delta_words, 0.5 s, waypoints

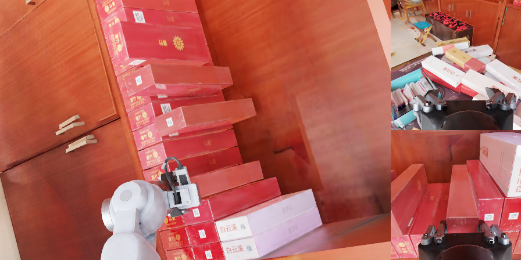R 807 829 335, 83 43 36, 38 4 -92, 47. L -349 849 272, 21 58 79, 97 -1 -24, 90. Camera 1227, 65 65 38, 71 -71 0

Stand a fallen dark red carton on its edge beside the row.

R right 1 up 4 away 2 tipnear 2 tipright 1 close 45
